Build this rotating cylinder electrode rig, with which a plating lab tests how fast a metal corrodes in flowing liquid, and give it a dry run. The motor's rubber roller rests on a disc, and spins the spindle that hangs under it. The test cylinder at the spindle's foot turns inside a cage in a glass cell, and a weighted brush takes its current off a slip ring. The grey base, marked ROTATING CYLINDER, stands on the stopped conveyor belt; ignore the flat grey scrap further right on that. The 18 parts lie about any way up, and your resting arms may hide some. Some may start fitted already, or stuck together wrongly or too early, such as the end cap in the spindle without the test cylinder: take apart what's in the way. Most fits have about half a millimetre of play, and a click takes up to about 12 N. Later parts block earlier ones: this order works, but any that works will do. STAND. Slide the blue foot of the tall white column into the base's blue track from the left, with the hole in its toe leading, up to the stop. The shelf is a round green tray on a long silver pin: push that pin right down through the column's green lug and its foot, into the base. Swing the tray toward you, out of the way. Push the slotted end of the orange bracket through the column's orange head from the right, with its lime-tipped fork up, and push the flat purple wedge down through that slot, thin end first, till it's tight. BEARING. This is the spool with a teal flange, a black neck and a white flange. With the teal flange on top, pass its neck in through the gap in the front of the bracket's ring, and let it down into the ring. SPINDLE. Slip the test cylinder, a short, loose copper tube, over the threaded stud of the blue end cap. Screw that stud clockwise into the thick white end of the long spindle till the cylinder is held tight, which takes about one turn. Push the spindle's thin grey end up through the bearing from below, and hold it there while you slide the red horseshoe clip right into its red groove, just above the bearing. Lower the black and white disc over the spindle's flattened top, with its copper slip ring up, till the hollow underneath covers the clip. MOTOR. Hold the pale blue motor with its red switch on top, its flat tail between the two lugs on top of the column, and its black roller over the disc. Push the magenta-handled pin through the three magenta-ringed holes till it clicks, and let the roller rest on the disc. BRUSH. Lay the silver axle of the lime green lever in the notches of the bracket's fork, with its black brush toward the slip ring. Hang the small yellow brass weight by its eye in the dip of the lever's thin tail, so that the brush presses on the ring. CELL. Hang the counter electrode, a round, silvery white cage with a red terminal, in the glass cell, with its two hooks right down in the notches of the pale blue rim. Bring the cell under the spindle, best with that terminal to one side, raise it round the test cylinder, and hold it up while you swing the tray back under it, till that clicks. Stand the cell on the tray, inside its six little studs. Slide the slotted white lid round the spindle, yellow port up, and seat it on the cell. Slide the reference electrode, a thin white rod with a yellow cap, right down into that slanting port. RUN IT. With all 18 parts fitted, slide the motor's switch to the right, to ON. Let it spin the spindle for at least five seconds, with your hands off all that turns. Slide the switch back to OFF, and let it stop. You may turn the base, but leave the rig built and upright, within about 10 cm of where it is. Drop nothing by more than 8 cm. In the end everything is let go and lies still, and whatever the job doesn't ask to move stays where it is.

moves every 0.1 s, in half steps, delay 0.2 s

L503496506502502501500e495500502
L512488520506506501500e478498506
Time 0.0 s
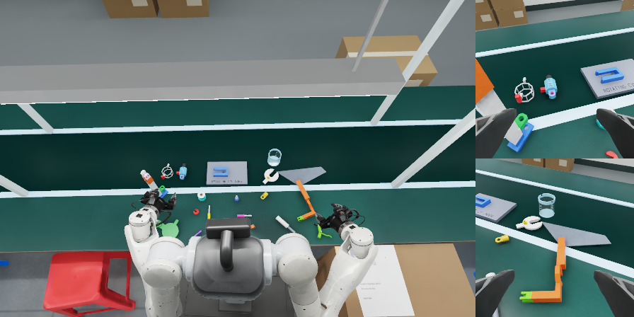C560 R592796355471558576593496538083e563775247 L412796376517558580597503477082e426785256

L527476538512512500500e457494511
L536470550514516499500e440490517
L543468554515516497500e428484522
L546470553514516496500e424478526
L546478549510514494500e422474530
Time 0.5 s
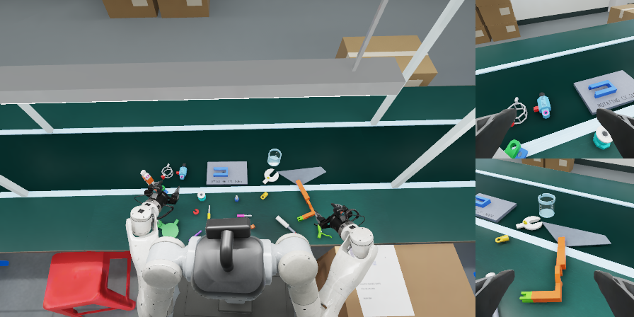C560 R592796355471558576593496538083e563775247 L419789386526548583594505467082e415783259

L540486543507510492500e424468529
L532496534501506494500e432466528
L519502527500504496500e444468526
L511506517500502496500e460474519
L504508509e475484511
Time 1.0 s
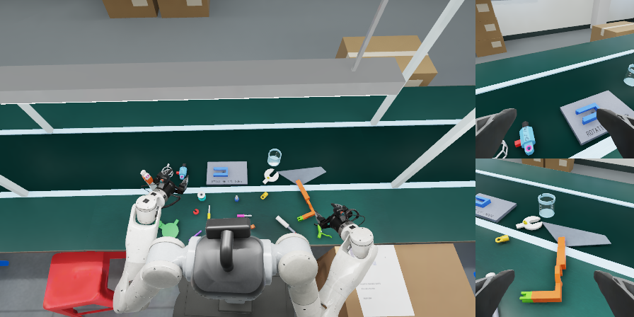C560 R592796355471558576593496538083e563775247 L429785397536542583591501459082e398776266

L503504504e490494506
hold
hold
hold
hold
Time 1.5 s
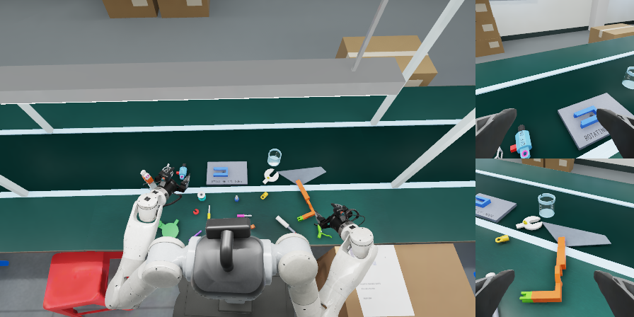C560 R592796355471558576593496538083e563775247 L429786398537542583591500459082e395774267

L492508498498492499500
L484514496498482499500
L480520491497476498494
L479522488497472498494
L469530485496462500490
L464536482496454500492
L464538482497452498489
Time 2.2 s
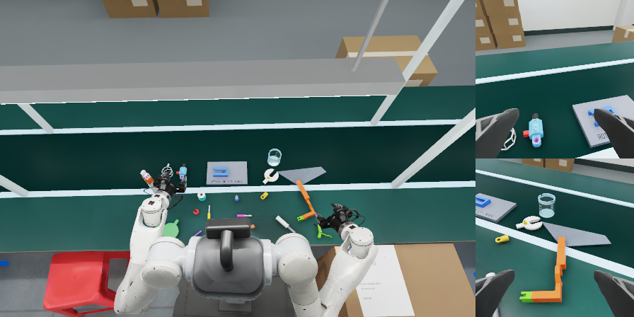C560 R592796355471558576593496538083e563775247 L422792396514544589599499484074e405779263

L462538481497452496493
L462538481497452498490e572526499
L460538482497450498493e572524510
L461538483497450498489
L461540483496450495493
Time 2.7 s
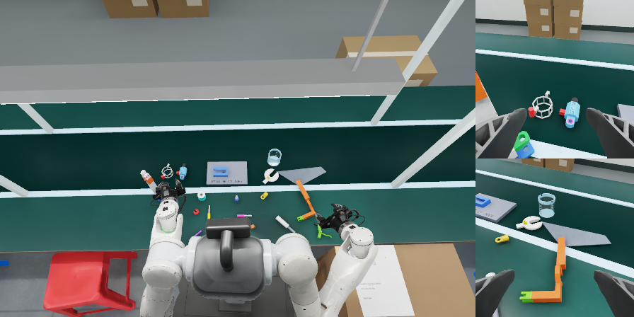C560 R592796355471558576593496538083e563775247 L410802391474547584595499530058e425787261

L460540485496450495494
L459540484497450498500
L467536486497458498500
L473532487497464498500
L477522492498474499500
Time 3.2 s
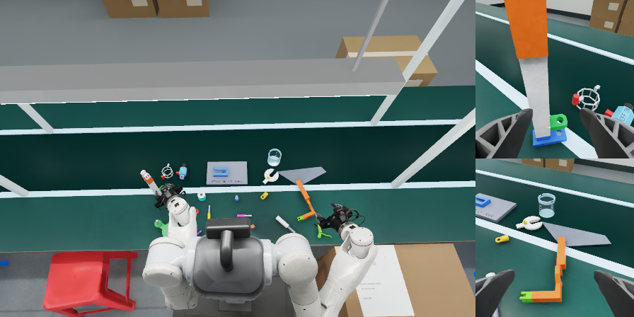C560 R592796355471558576593496538083e563775247 L400812387441550563573498569049e443791269

L485518494498482499500
L490508494500490500500
L497502498
hold
hold
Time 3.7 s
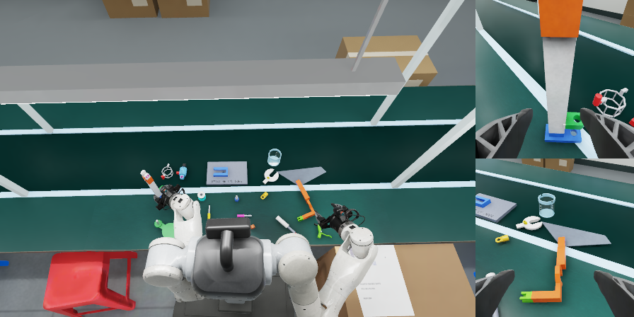C560 R592796355471558576593496538083e563775247 L396815385433551554562498578049e449792275

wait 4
L480514516500502500500
L462530532502504501500
L461530529
L472524521
L479516518
L482514515
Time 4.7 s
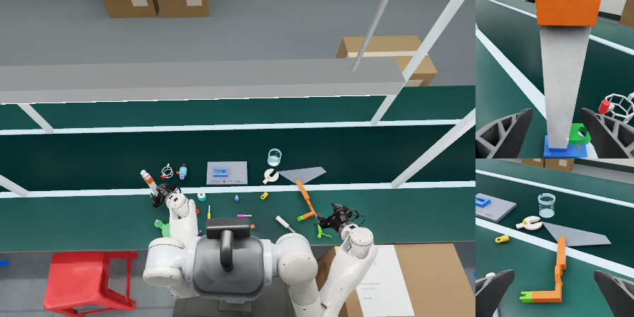C560 R592796355471558576593496538083e563775247 L389820390434550556563498577049e445793278

L490510510500500500460
L497504505500500500460
L500502500500500500465
L500500500500500500473
L500500500500500500473
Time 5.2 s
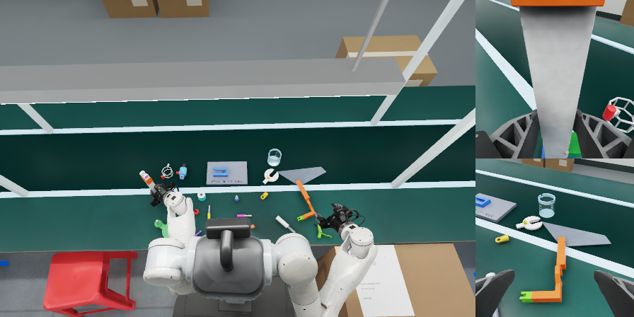C560 R592796355471558576593496538083e563776247 L387822392433550556563498577028e443793281

L500500500500500500473
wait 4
R483508511502496501500 L502474501
R464514524503490504500 L502446501500502500490
R447520534503486506500 L523426517502510501490
R439524540504484505500e515504515 L540424527502516501490
R417534555505476507500e519508524 L572440547502530501490
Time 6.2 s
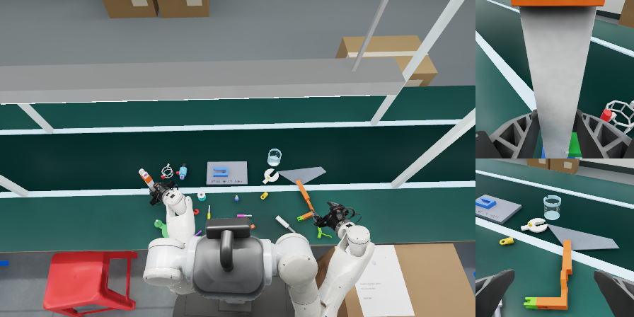C560 R586799359466556575590498543083e564777249 L389814393435551557565499576028e443793281

R397542562506470510500 L593454559502540501490
R391544570506470510494 L607470564500544500490
R392544571506472510494 L607476564502544501490
R392542571509470509494 L607490564502544501490
R391542570509470509500 L605506563499544502490
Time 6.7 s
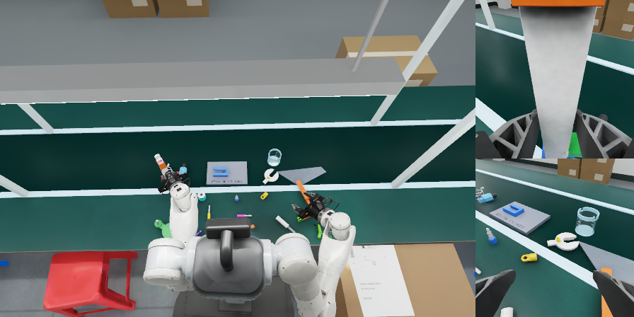C560 R562809374445549567578501563078e566781260 L412804407458550576587499549028e439793285

R392542571506470510500 L603520562499542502490
R392542571506470510500 L602530559499542502490
R392542571506470510495 L601538558500542500490e454490546
R391542570506470510495 L597540556500540500490e459488553
R391542570506470510500 L563544535499522502490
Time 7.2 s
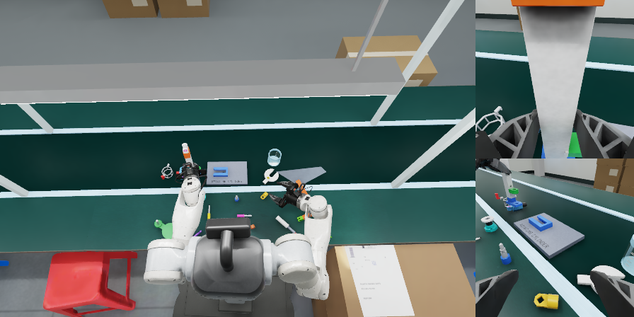C560 R534820392425540553558502581073e566787282 L440810423490550586599500511028e430792292

R392542571506472510500 L535550515499508502490
R405536564507476508500 L516532504
R417530555505478507500 L506508501
R442522539502484505500 L501494503
R459514528501490503500 L501494503
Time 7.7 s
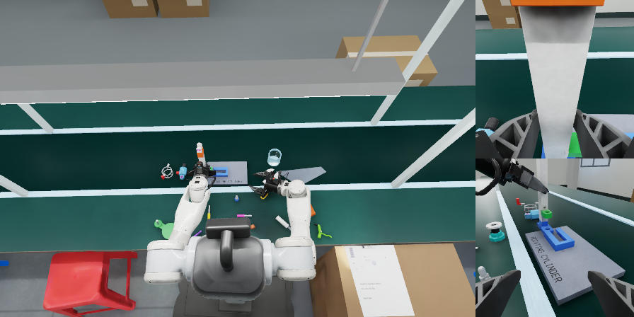C560 R509830408411530535537500593070e559787307 L449819427499551586600501501028e427791297

R482508513 L501494503
R494502503 L501494503
L501494503
L501496503
hold
